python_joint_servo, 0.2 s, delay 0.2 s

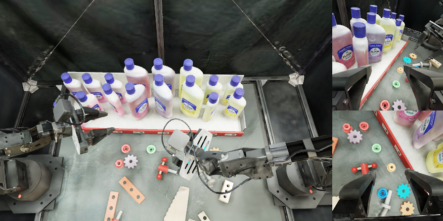R joints 3 -3 30 -50 42 63, 80 -52 147, 46 50 -73, 84 -50 19, 54. L joints 23 -42 62 -14 -1 7, 141 165 231, 38 -87 -32, -88 -45 16, 54. Camera -140 -20 875, 44 1 -90, -1 -100 -2
right.servo_j([0.060, -0.047, 0.522, -0.870, 0.731, 1.098])
right.gripper.move(0.054)
left.servo_j([0.395, -0.738, 1.079, -0.249, -0.019, 0.126])
left.gripper.move(0.054)

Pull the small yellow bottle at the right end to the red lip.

right.servo_j([-0.034, -0.172, 0.506, -0.733, 0.809, 0.906])
left.servo_j([0.519, -0.664, 0.846, -0.076, 0.277, 0.040])
